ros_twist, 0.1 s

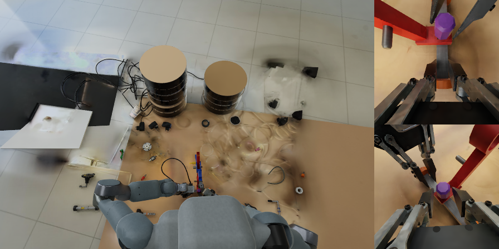R 218 -32 53, 44 55 -71, 80 -60 3, 33. L 222 13 17, 0 -51 -86, -100 0 0, 18. Camera 66 52 1517, 40 -2 -92, -5 -100 0

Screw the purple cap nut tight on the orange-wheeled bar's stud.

right_twist: {linear: {x: -0.088, y: -0.152, z: 0.150}, angular: {x: -0.04, y: -0.03, z: 0.14}}
right_gripper: {position: 0.034}
left_twist: {linear: {x: 0.000, y: 0.000, z: 0.000}, angular: {x: 0.00, y: 0.00, z: 0.00}}
left_gripper: {position: 0.000}
